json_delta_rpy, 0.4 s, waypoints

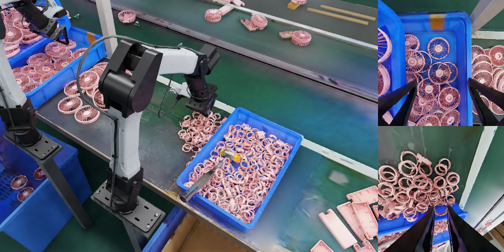R 386 -240 80, 25 -15 -96, 97 3 25, 25. L 345 428 151, 41 0 -91, 5 -100 2, 97. Camera -215 -559 775, 55 36 -75, 55 -84 0

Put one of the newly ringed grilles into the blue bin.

{"right": {"position": {"x": -0.2, "y": -0.1, "z": 6.9}, "rotation": {"roll": 0.2, "pitch": -1.1, "yaw": 0.0}, "grip": 0.14}, "left": {"position": {"x": -0.1, "y": 0.3, "z": 0.4}, "rotation": {"roll": 0.1, "pitch": 0.3, "yaw": -0.2}, "grip": 1.00}}
